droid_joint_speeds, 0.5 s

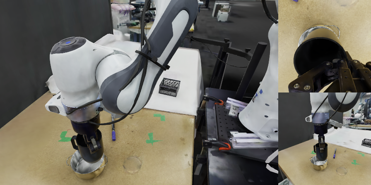R joints 17 34 14 -107 -13 142 -10, 558 318 162, 2 -1 -100, -74 67 -2, 6. Camera 324 585 622, 23 -77 -59, -96 -29 0

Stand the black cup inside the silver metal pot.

[0.00, 0.02, 0.00, 0.01, -0.02, 0.00, 0.02, 1.00]
